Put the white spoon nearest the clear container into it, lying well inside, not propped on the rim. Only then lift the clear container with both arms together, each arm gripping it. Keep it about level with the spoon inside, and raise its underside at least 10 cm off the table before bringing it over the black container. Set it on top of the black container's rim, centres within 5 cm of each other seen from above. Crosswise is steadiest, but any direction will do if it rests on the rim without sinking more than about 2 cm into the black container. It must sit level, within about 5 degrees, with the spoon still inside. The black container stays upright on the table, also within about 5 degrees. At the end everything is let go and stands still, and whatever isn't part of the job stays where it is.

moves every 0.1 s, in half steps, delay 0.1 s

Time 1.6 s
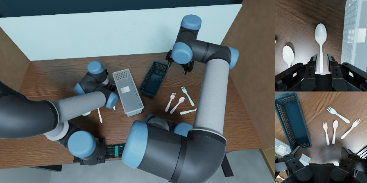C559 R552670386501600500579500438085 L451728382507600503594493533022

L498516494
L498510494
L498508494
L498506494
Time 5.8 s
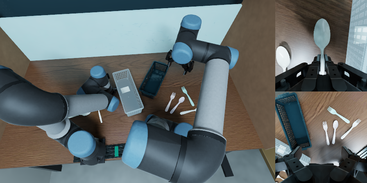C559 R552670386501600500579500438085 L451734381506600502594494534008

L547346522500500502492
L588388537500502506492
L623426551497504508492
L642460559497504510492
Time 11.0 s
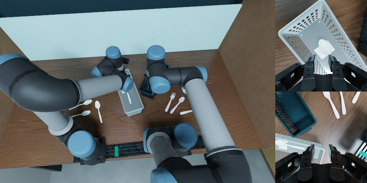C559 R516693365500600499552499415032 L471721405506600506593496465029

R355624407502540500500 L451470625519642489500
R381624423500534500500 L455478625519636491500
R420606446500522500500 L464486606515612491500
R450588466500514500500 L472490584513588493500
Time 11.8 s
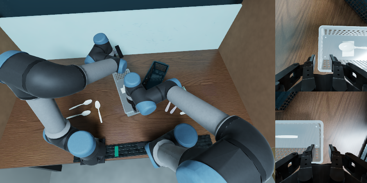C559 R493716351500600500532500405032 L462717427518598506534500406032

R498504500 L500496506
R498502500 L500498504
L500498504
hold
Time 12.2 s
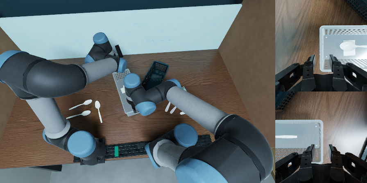C559 R493717351500600500532500405032 L462716427519598506532500405032

hold
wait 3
R502510500 L500512498
R502520502 L502522498
R504546502 L502548498
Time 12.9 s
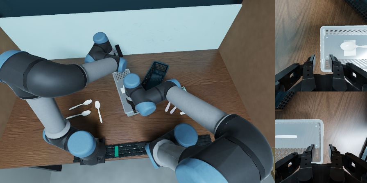C559 R493717351500600500532500405032 L462716428518598507532500405032

R504566504 L502570498
R504570504 L500574498
R502566502 L500570496
R502550502 L500552496
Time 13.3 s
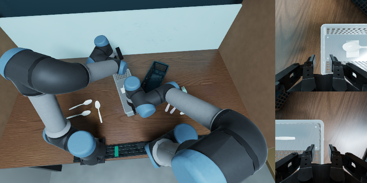C559 R493724351500600500532500405032 L462723428519598507532501405032

R502534502 L500538496
R502520500500500500468 L500522496498500500468
R502510500500500500468 L500512496498500500468
R502504500500500500468 L500508496498500500468
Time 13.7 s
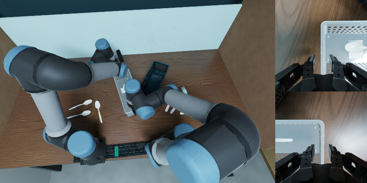C559 R493728351500600500532500405032 L462727428518598507532500405032

L500504496
R502500502500500500482 L500504496500500500479
R500500500500500500489 L500500500500500500489
R500500500500500500489 L500500500500500500489
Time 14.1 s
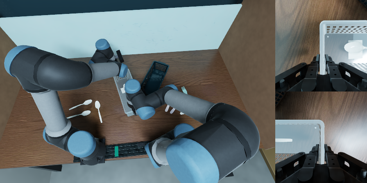C559 R493728351500600500532500405011 L463728428519598506532500405011

R500500500500500500489 L500500500500500500489
hold
R500484500 L500484500
R500466500 L500466500
R500420500 L500420500
R500378500 L500376500
R500352500 L500350500
R500338500 L500336500
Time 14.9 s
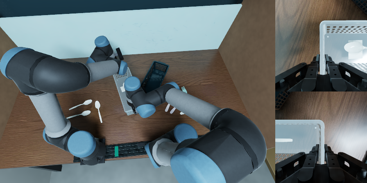C559 R493721351500600500532500405011 L463721428518598505532499405011

R500358500 L500356500
R500382500 L500378500
R500416500 L500412500
R500442500 L500438500
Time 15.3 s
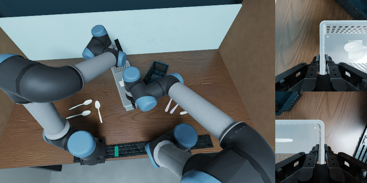C559 R493704351500600500532500405011 L462704428518598505532499405011

R500464500 L500460500
R500478500 L500474502
R500486500 L500484502
R500492500 L500488502
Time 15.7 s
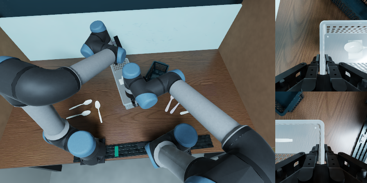C559 R493699351500600500532500405011 L462699428518598505532499405011

R500494500 L500490502
L500490502
L500492502
L500494502
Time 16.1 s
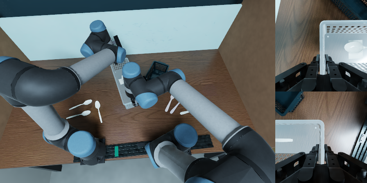C559 R493698351500600500532500405011 L462699428518598505532499405011

L500496502
hold
hold
hold
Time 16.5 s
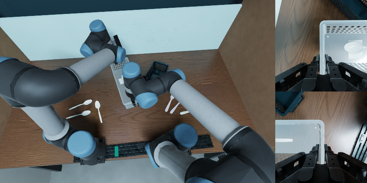C559 R493698351500600500532500405011 L462698428519598506532500405011

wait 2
R514504505 L510502505
R527504512500498500490 L519502511500498500490
R564504533500494500490 L546504526500494500490
R599506549498490500490 L571506539500490500490
R641508573498486500490 L602510556498484500490
R672510589498482500490 L625512568498482500490
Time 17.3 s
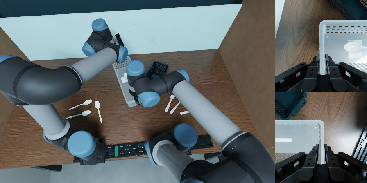C559 R499698355500600501534501406011 L467697431519598507534500406011

R695510601498480500490 L643514577498480500490
R707510606500478500490 L653516580498478502490
R709512606500478500490 L655520580498478502490
R705514606500480500490 L653522578498478502490
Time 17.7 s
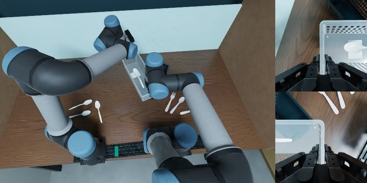C559 R520699367500600500542500409012 L482698440518598509542500409011

R678526589500482500490 L632534564498482502490
R651536575500486500490 L612544554498484502490
R608544552500490500490 L580554536498490500490
R572550533500494500490 L553560522498492500490
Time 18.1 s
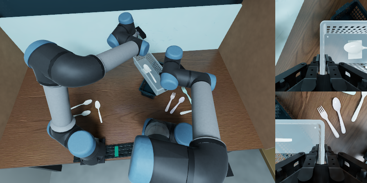C559 R542702379500600501549501413012 L499700449517598510549500413011

R543544517 L529554512
R523536508 L516546505
R512526503 L508536501
R508520501 L502530498
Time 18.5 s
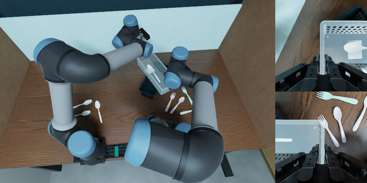C559 R548707382500600501551501414012 L503705451518598511551500414011

R504514498 L500524498
R504510498 L498520496
R502508496 L498518496
R502506496 L498518496
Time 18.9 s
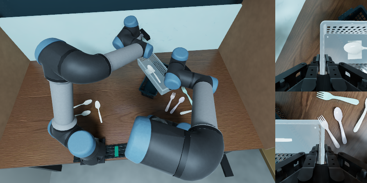C559 R549708382500600501551501414012 L504706451518598511551500414011

R502504496 L498516496
R502504496 L498516496
R502504496 L498516496
R502504496 L498516496
R502504496 L498516496
R502504496 L498516496
R504504496 L498516496
R504504496 L498516496
R504504496 L498516496
R502504496498500500521 L498516496498500502521
R502504496498500500521 L498516496498500502521
R502504496498500500521 L498516496498500502521
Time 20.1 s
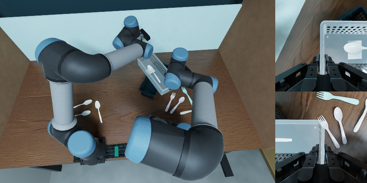C559 R549708382500600501551501414012 L504706451518598511551500414011

R502504496498500500521 L498516496498500502521
R502502498498500500512 L498516494498500502515
R502502498 L498516494
L498514494
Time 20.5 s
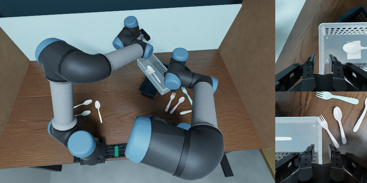C559 R549709382500600500551500414032 L504707451518598511551501414032

L498510494
L500504496
hold
hold
